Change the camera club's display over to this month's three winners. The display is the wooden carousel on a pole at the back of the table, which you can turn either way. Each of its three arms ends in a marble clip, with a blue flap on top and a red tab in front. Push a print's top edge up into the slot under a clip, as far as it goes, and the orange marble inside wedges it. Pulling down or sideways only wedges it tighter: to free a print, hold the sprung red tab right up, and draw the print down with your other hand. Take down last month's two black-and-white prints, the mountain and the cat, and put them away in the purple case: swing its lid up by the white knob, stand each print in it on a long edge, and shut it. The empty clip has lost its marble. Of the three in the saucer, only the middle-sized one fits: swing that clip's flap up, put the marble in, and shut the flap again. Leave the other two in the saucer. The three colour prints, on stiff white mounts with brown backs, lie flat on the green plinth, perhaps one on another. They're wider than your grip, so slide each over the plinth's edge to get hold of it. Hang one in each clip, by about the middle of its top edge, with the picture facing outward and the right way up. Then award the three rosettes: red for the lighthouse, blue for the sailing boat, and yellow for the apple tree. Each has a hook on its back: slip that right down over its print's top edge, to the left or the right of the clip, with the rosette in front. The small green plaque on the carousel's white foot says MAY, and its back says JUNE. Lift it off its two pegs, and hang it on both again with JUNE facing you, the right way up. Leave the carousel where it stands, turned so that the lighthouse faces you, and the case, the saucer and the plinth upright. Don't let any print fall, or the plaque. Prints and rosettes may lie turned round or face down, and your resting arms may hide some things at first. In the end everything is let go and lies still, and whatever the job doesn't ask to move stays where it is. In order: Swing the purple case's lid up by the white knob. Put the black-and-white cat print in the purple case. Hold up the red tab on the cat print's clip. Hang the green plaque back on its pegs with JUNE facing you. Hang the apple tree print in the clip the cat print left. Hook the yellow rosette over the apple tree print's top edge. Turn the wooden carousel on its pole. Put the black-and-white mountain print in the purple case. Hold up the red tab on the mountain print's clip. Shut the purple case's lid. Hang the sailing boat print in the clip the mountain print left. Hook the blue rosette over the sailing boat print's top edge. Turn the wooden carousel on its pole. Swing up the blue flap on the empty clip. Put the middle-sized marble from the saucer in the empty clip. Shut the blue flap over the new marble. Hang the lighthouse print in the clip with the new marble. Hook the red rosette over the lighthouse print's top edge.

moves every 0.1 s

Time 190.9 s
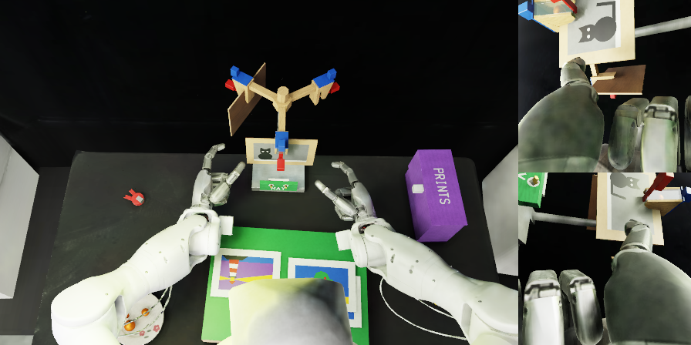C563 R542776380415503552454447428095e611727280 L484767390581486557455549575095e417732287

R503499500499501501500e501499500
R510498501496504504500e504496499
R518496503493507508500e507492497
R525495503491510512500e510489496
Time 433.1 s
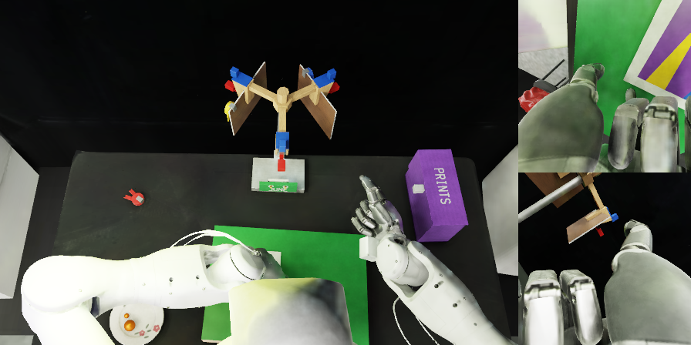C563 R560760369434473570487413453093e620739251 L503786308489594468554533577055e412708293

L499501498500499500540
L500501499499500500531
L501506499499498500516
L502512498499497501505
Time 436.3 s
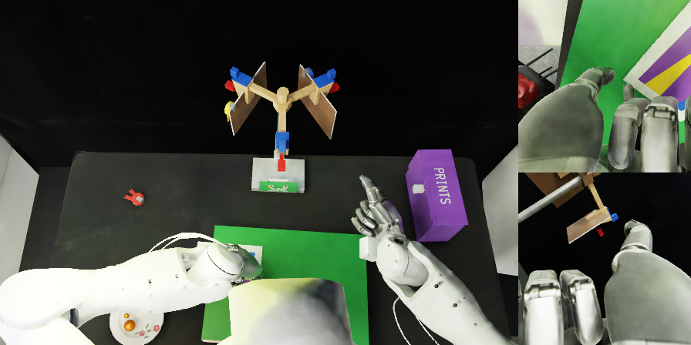C563 R560760369434473570487413453093e620739251 L492785310491593465536536586022e404705287

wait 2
L500501498e500500500
L498502495497498499500e499499499
L494504491493495498500e496497497
L492505487489493498500e495495495
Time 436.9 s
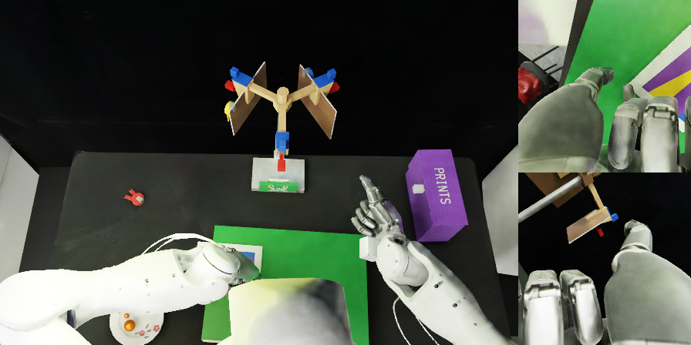C563 R560760369434473570487413453093e620739251 L490786307495590457532542585022e403703285

L491504484487491497500e493494493
L490503483485488495500e491493490
L490502483483485493500e490492488
L491499484482482492500e489492487
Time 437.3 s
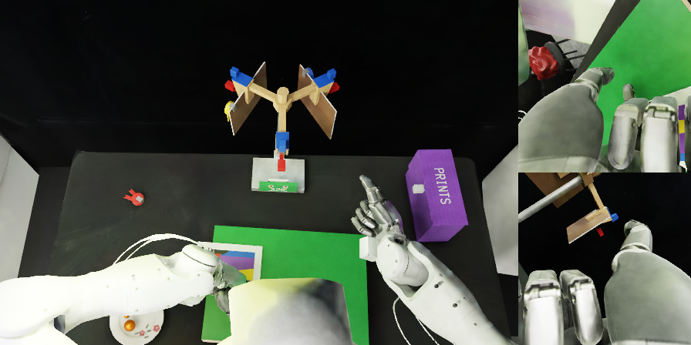C563 R560760369434473570487413453093e620739251 L486787300510579439522558578022e400701282

L493496486481480491500e489492485
L494494491481477489500e489493484
L495493497482474488500e488493482
L495491503483471488500e489494480
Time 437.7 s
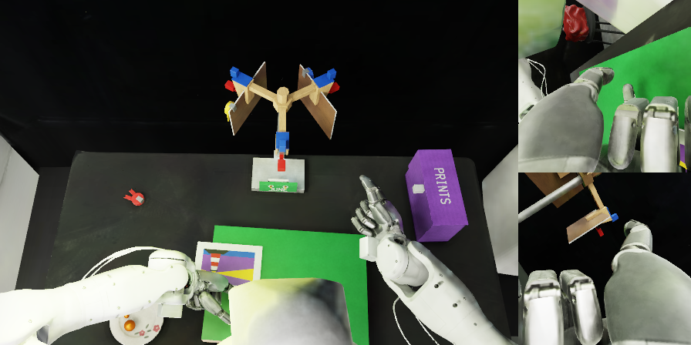C563 R560760369434473570487413453093e620739251 L484784296550551430506579561022e395697274

L494491510484469488500e489495479
L491491517486467487500e490497479
L487492522487466487500e490498478
L483494526488466488500e491500478
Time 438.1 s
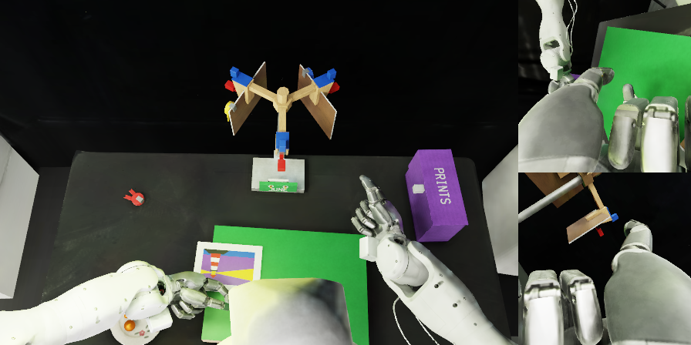C563 R560760369434473570487413453093e620739251 L479780304587523457497590543022e390696265

L478497528489466489500e492501479
L473500528490466490500e493502479
L470503527491467491500e494503480
L467506524492469492500e495504482
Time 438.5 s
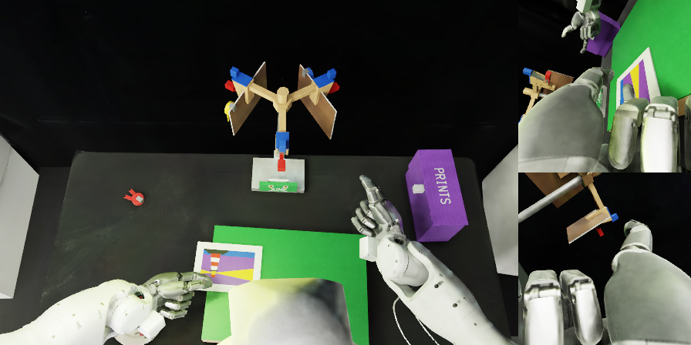C563 R560760369434473570487413453093e620739251 L467781316600506504493597525022e387697256

L466509519493472493500e496505483
L467511515493474495500e497505485
L470511511493477496500e498505487
L474511507494481496500e498505489
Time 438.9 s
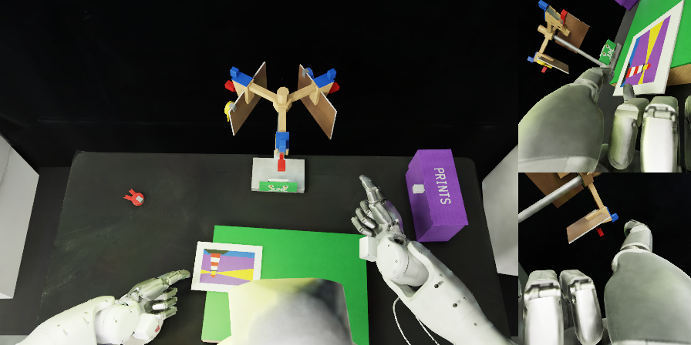C563 R560760369434473570487413453093e620739251 L453785322591500541494599512022e386699250

L478510505496485497500e499505491
L484508502497489499500e499503493
L491505500498494499500e500501496
L497501501e500501499
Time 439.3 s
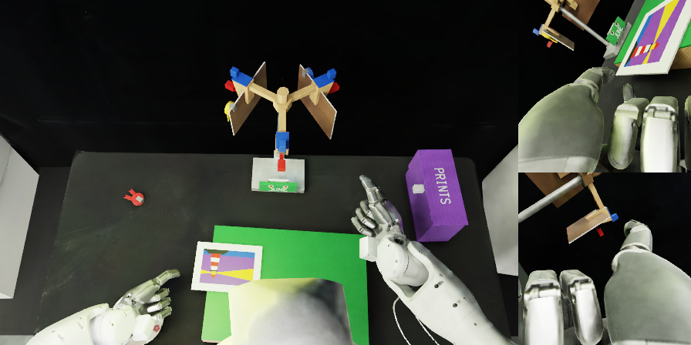C563 R560760369434473570487413453093e620739251 L448788323585500553495600508022e386700247

hold
hold
hold
hold
L502502498498499500500e500499502
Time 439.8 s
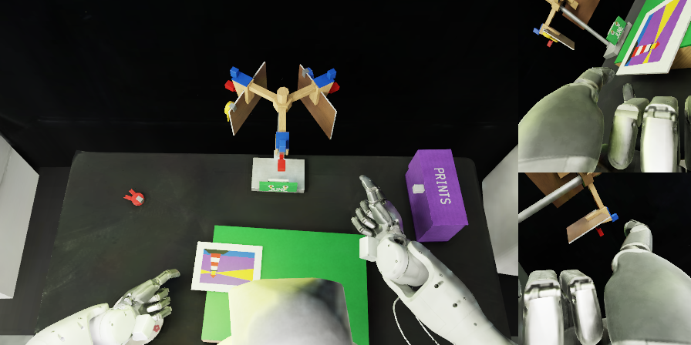C563 R560760369434473570487413453093e620739251 L448788323585500553496600507022e386700248

L506507495494495498500e502496512
L511514491489492496500e504493524
L516521485485491497500e506495531
L516521483486492498500e507498529
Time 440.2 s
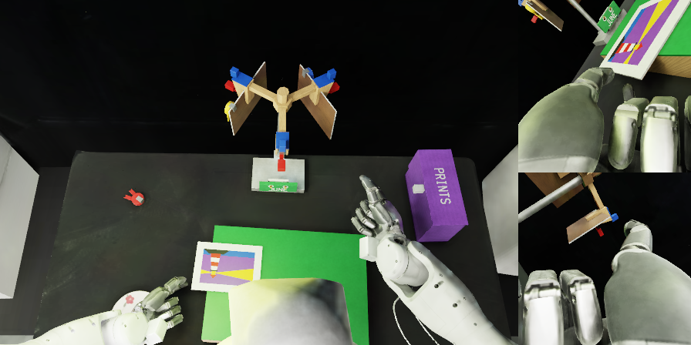C563 R560760369434473570487413453093e620739251 L452795318577506563501599489022e387698257

L511515486491495499500e506500520
L505506494496498500500e503500508
L502501499
hold
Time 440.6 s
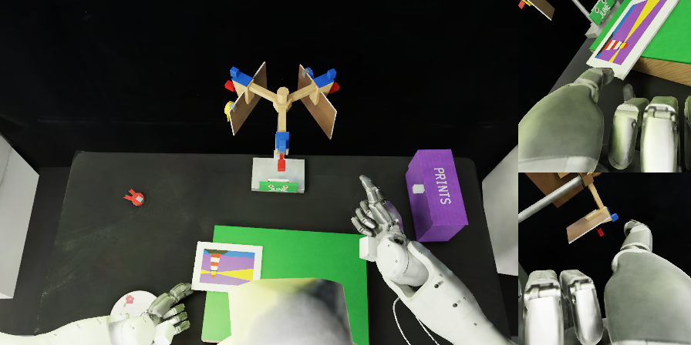C563 R560760369434473570487413453093e620739251 L455797316575510565502599483022e389698261

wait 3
L504500504
L507500507
L508500507
L508501506
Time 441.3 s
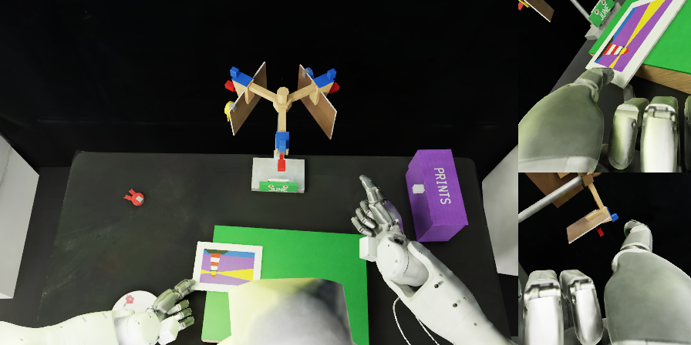C563 R560760369434473570487413453093e620739251 L458797318575510565502599483022e390698265

L507501505
L506500505
L504500504
L502500502500500500478
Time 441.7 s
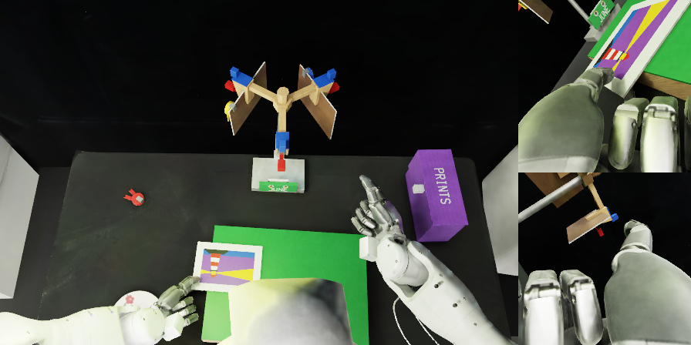C563 R560760369434473570487413453093e620739251 L460797320576510565502599483012e392699268

L501500501500500500478
hold
hold
hold
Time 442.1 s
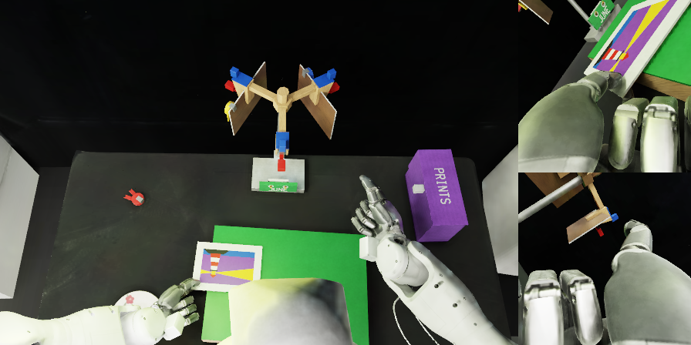C563 R560760369434473570487413453093e620739251 L460797320576510565502599483003e392699268

L499495499501500499500
L499489499502500498500
L500486500503500497500
L500486501503499497500
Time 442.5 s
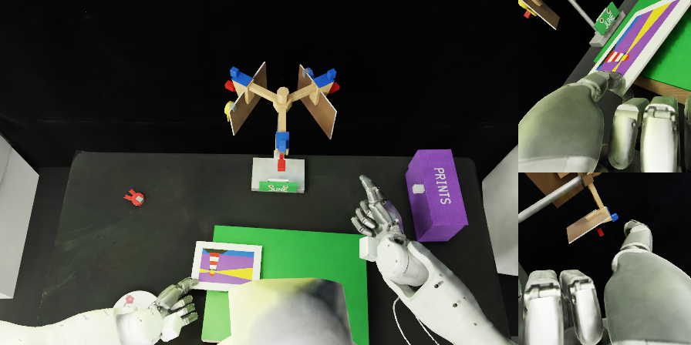C563 R560760369434473570487413453093e620739251 L460793320576505565505599487002e390698264

L500489500502499497500
L500495500
L501498500
hold
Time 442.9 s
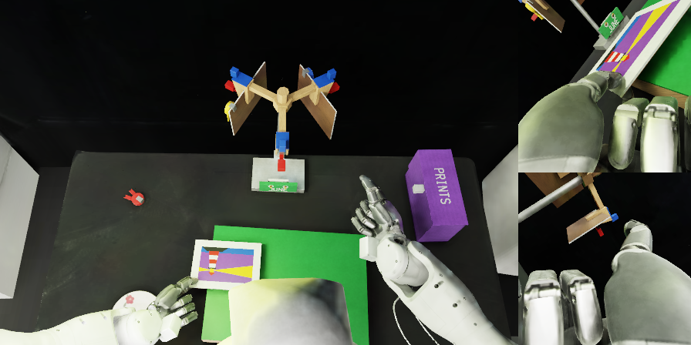C563 R560760369434473570487413453093e620739251 L460791320575503566507599488002e389697263

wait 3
L509494506503506503500e502497506
L532478519510521510500e509488522
L554461530519536518500e519476538
L562453534526542526500e528466545
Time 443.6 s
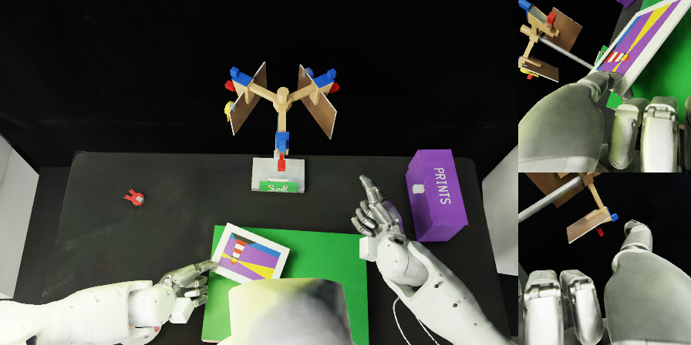C563 R560760369434473570487413453093e620739251 L476779329594510534485598511002e394691272

L559452532529539529500e533461541
L548457526527530526500e531464530
L529472515518517516500e521476517
L511489505507506506500e509490506
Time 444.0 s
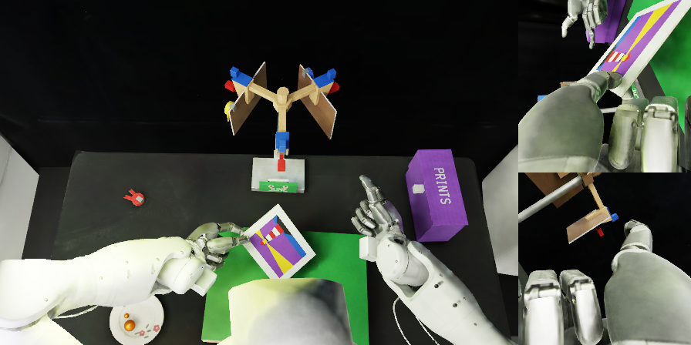C563 R560760369434473570487413453093e620739251 L493764339594534506468581549002e405678284

L502498501
hold
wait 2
L505497502503503504500e504497503
L516489509511509512500e515488510
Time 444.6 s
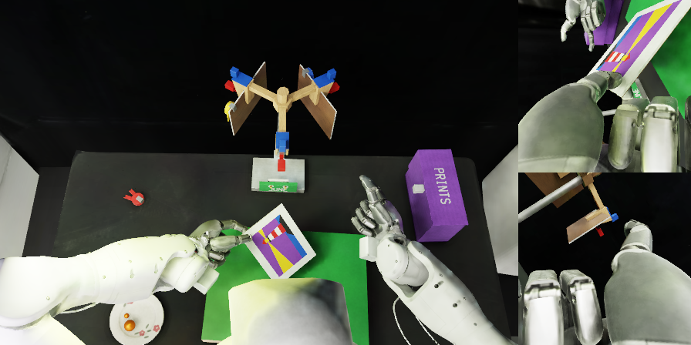C563 R560760369434473570487413453093e620739251 L495762340592539503465576555002e408676285

L529478516521513520500e528479517
L537468519526514522500e535474517
L537466516525511518500e534476513
L527475510517507511500e523485508
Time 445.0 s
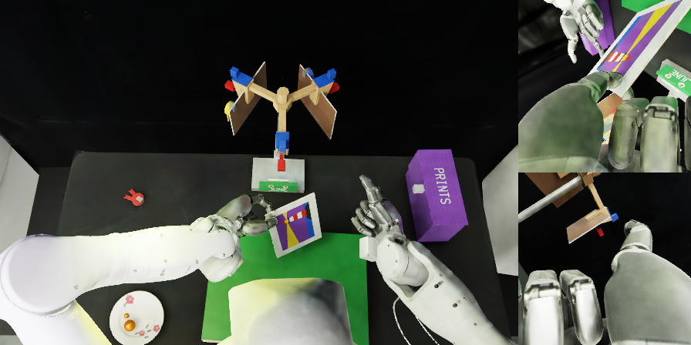C563 R560760369434473570487413453093e620739251 L509750347578562507461541582002e420668291

L511490502507503504500e509494503
L502498500
hold
hold
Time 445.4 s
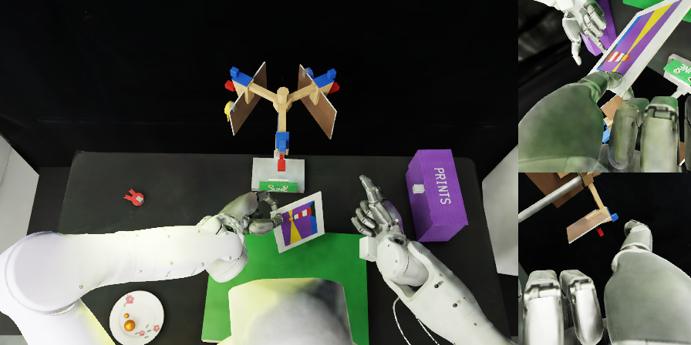C563 R560760369434473570487413453093e620739251 L511748347577563508461537584002e422666292

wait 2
R497497501501499500500e500500502
R489491502503495499500e500498506
R479483503506490497500e500495512
R471477503508485495500e500492517
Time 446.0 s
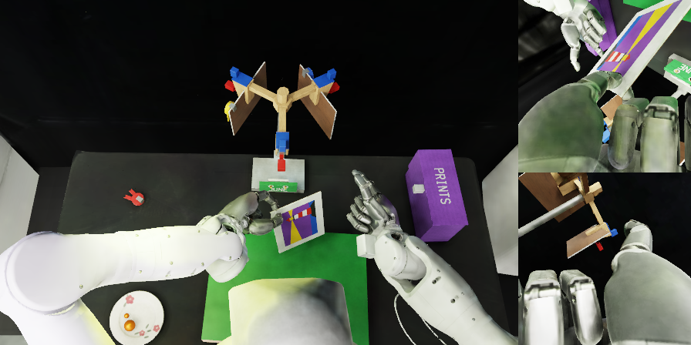C563 R554755370426471560490416446093e620737255 L511748347577563508461537584002e422666292

R465473502510481493500e500488521
R462471499511479490500e500484524
R461473495511477487500e500481525
R465477491512475483500e500477525
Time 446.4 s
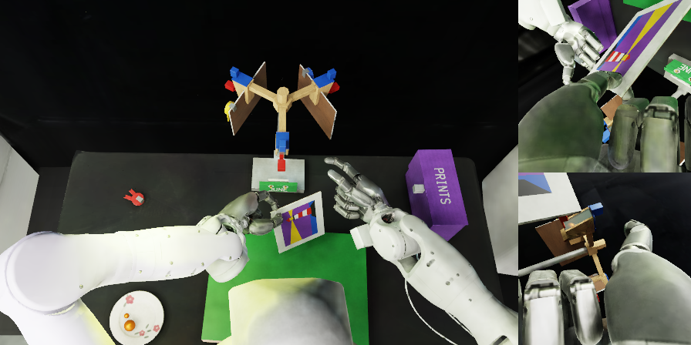C563 R537744368406479527497427431093e620730265 L511748347577563508461537584002e422666292

R470483488511475480500e500474524
R478490487510476478500e500472522
R488496487509478476500e500470519
R498501489507481474500e500469516
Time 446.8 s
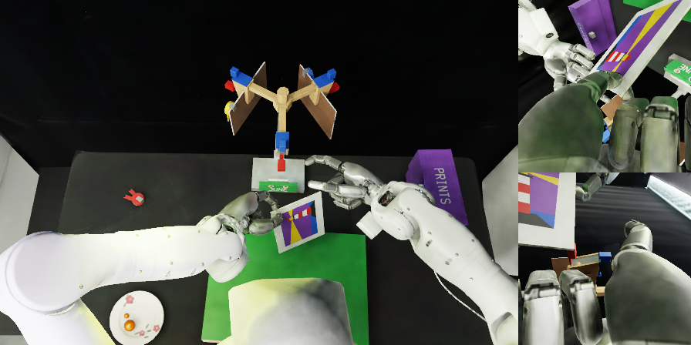C563 R529741362401512491500438421093e621718274 L511748347577563508461537584002e422666292

R507504493507484473500e500470512
R515505495506487475500e500472509
R519504497504490478500e500475506
R520503500503492481500e500480504
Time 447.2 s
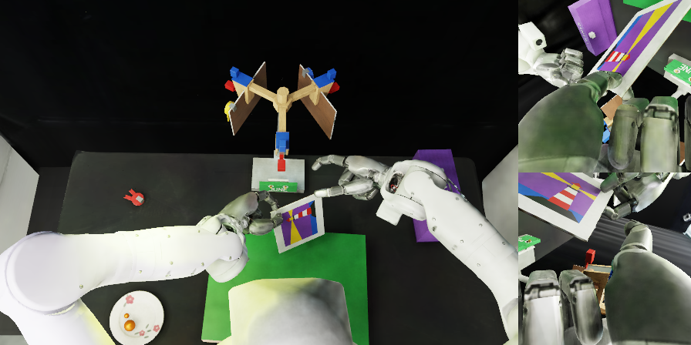C563 R536743360415547475494445417093e621707277 L511748347577563508461537584002e422666292

R517502501502495486500e500485503
R510501500501498492500e500492501
R504500500501499497500e500497500
hold
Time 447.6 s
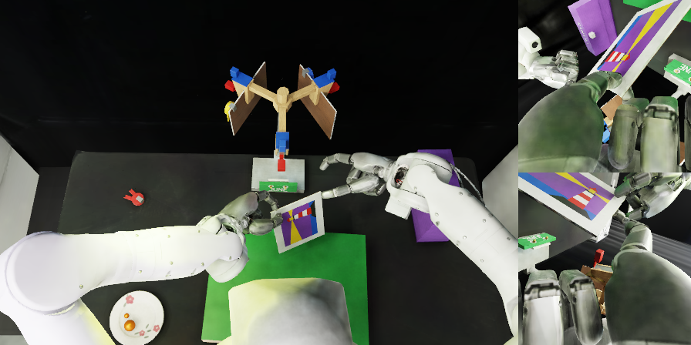C563 R539744360422556473491448415093e620703278 L511748347577563508461537584002e422666292

hold
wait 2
R494500497501497497500e497497504
R479500490504487489500e489490514
R465502482508476480500e478479525
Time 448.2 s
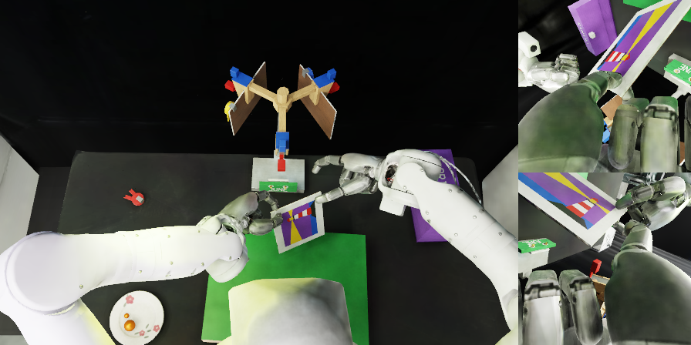C563 R534744357434567466497452412093e617699282 L511748347577563508461537584002e422666292

R462503478513470471500e470468530
R471503479516467462500e462458529
R487499487518468457500e457451524
R503493497520472456500e456449515
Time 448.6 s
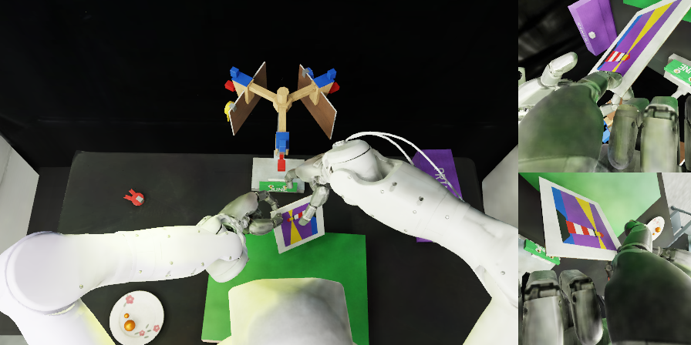C563 R525745351501595470518470406093e601682293 L511748347577563508461537584002e422666292

R512486506519478459500e459453507
R514482510516485467500e466463501
R509486507510492480500e479478499
R503494503504498492500e492492500
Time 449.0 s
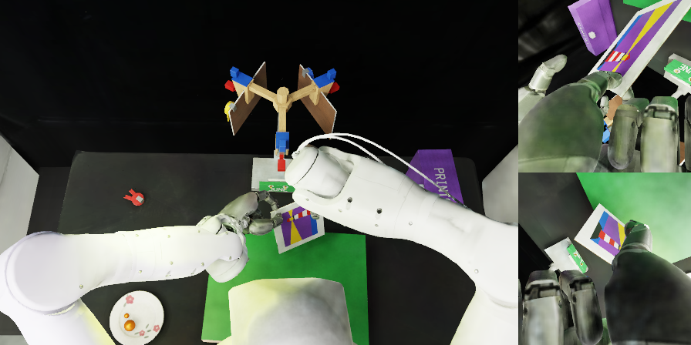C563 R530739354544590492526479406093e589668294 L511748347577563508461537584002e422666292

hold
hold
hold
hold
R501511501e500504502
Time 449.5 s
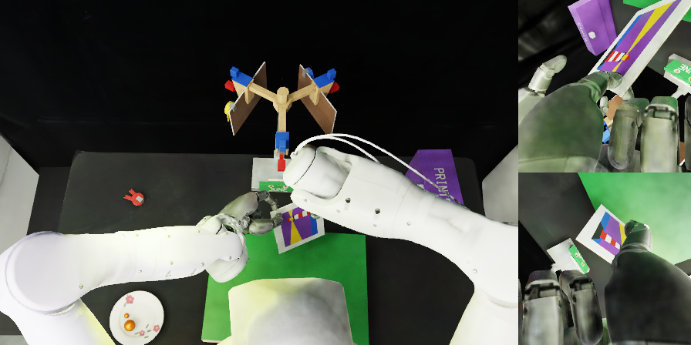C563 R530740354544589493525480405093e589668294 L511748347577563508461537584002e422666292

R504530504499500501500e499512506
R504533505e499514507
R502516502e499507504
R500503500
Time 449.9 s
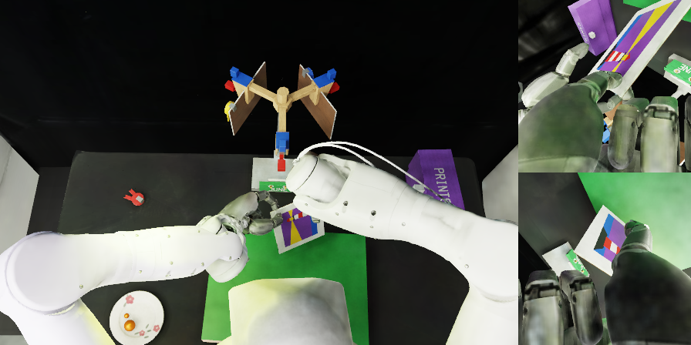C563 R531749355544590492525479406093e589672296 L511748347577563508461537584002e422666292

hold
hold
hold
R500501500499500500460
R501501501498500499460
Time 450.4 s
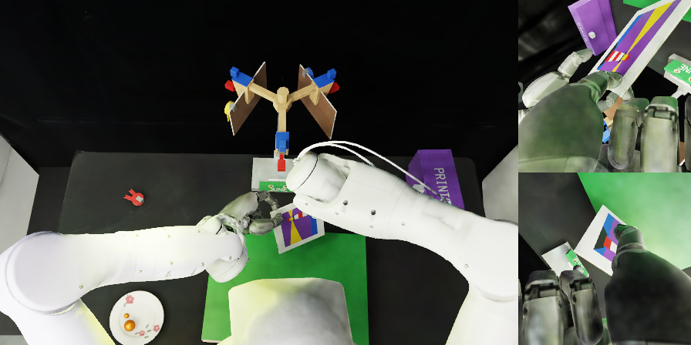C563 R531749355544589491525478406060e589672296 L511748347577563508461537584002e422666292

R501501500499500499460e493492499
R500501500500500500460e495492498
R499499500500500500465
R499500500499500500486
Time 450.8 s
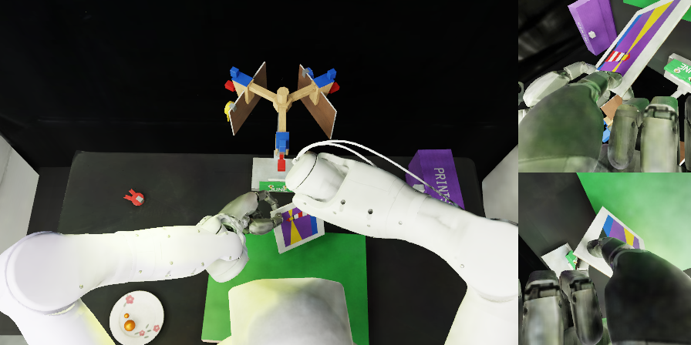C563 R532749355544589490525477406002e587670296 L511748347577563508461537584002e422666292

hold
hold
hold
L500500500499500500540
L500500500499500500540
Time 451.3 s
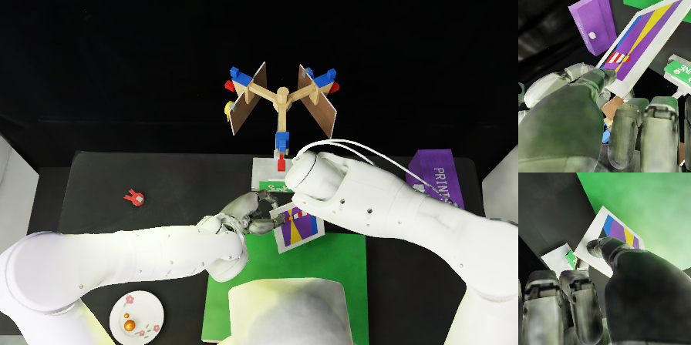C563 R531749355544589490525477406002e587670296 L511748347577563507461538584025e422666292

L499500501500500500532
L499500501500500500513
L500500500500500500505
hold
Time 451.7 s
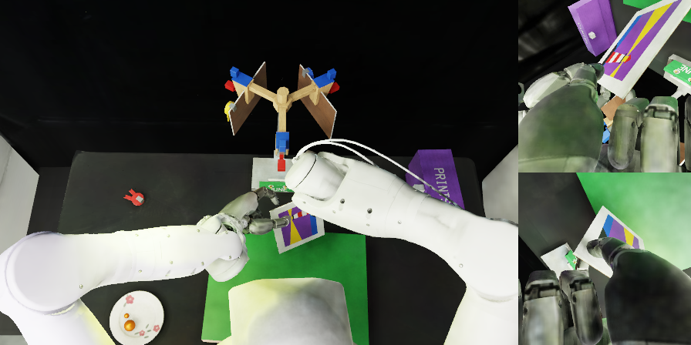C563 R531749355544589490525477406002e587670296 L511748347577563508461537584047e421666291

hold
L493488503e492495492
L481468505e479488476
L479465504e477488473
L490482502e489495487
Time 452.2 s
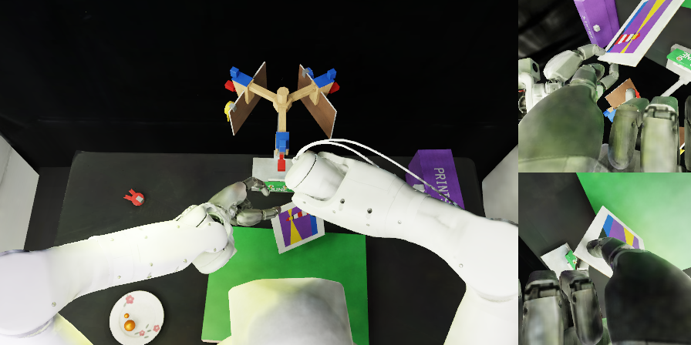C563 R531749355544589490525477406002e587670296 L505738348577563508461537584047e415663284

L498497501
hold
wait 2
L499500503501500500500e500501501
L497501512504501500500e499505503
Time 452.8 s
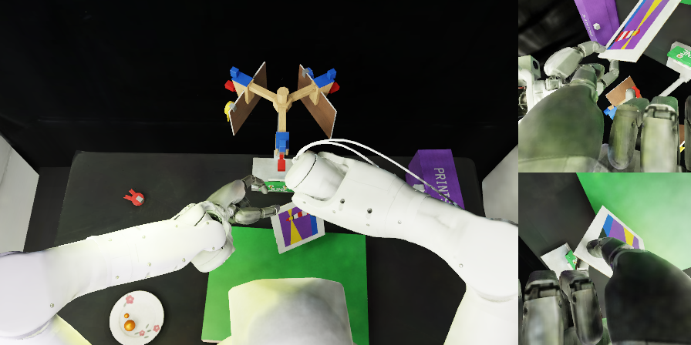C563 R531749355544589490525477406002e587670296 L504737350577563508461536585047e415663284

L493503524507503501500e499510506
L488506533508504503500e499514509
L481510540510504505500e499517510
L474517544511505507500e498521511
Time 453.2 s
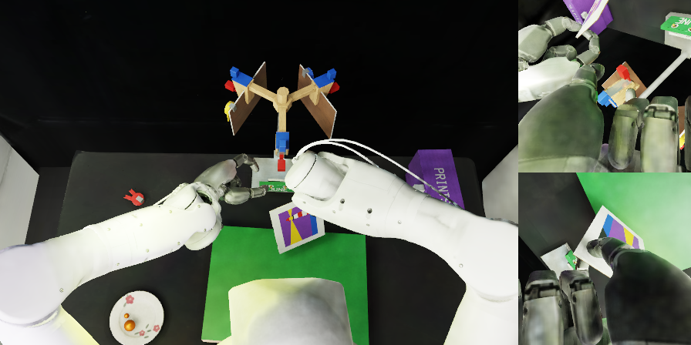C563 R531749355544589490525477406002e587670296 L498741366574566513465521591047e414670288

L465525545511506509500e498525512
L456534543510507513500e498527511
L448543538508507516500e498529510
L439550532506506519500e498531508
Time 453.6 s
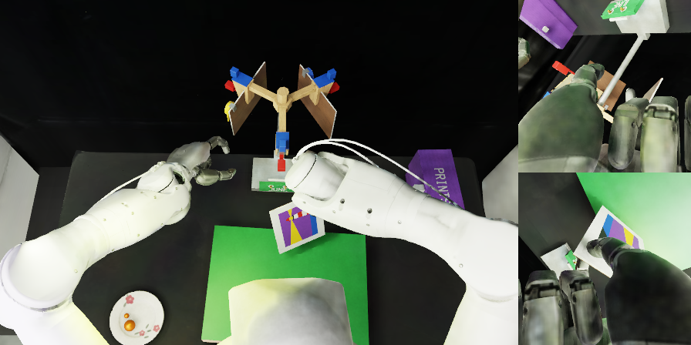C563 R531749355544589490525477406002e587670296 L477757384559579516473500596047e413682292

L431556523503506521500e497531506
L426559514500507522500e498531504
L423559504497506523500e498530502
L422556496495505523500e498527500
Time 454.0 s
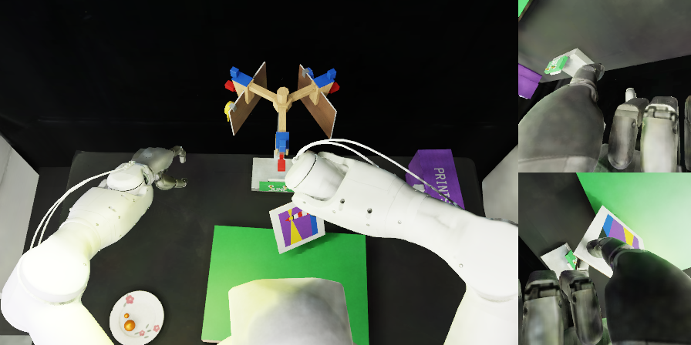C563 R531749355544589490525477406002e587670296 L444782389530595511484493599047e412694294

L426549490494504521500e498525499
L433541486493503519500e498521498
L444532485493503515500e499517498
L458522487495502511500e499513498
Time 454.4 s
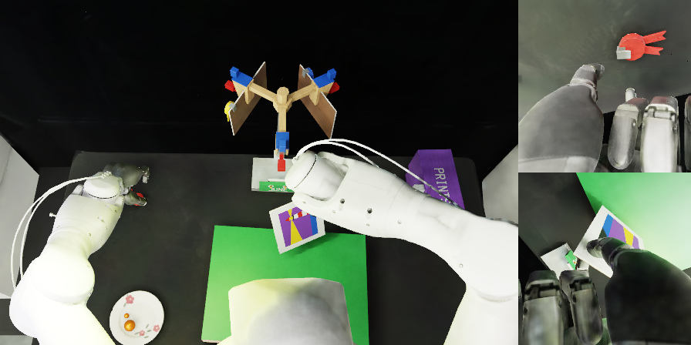C563 R531749355544589490525477406002e587670296 L417798384504600501490499600047e412703294

L476513491497501507500e499507499
L492505497e500503500
hold
hold
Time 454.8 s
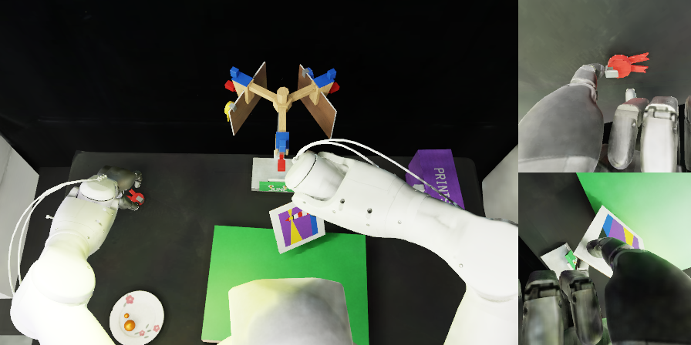C563 R531749355544589490525477406002e587670296 L413800382500600499491501600047e411704293

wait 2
R497502499500500502500e502502500
R489507497499499506500e504509502
R479513494496497511500e506518505
R470517491494496516500e508526507
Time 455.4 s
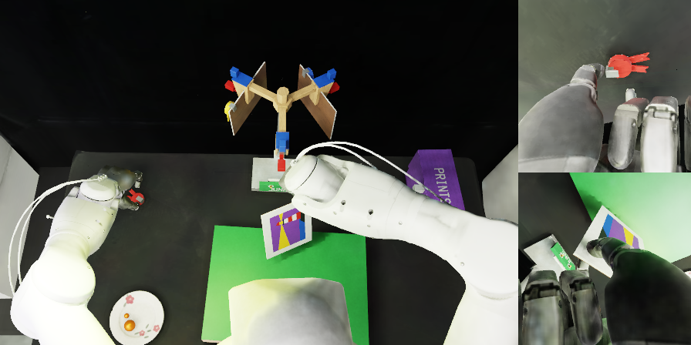C563 R524753353533594487531477408002e589676298 L413800382500600499491501600047e412704293

R464518490494496520500e511534507
R460516490493496524500e513540505
R461514490492498527500e514545502
R465511492493499528500e516550498
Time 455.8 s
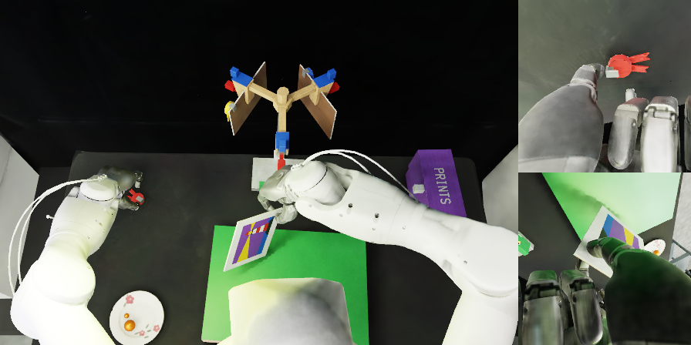C563 R507759349497598478544482412002e594694299 L413800382500600499491501600047e412704293

R472507497495501529500e517552493
R482504502496503530500e518552487
R493503506497505528500e517551482
R505505510498507526500e517548477
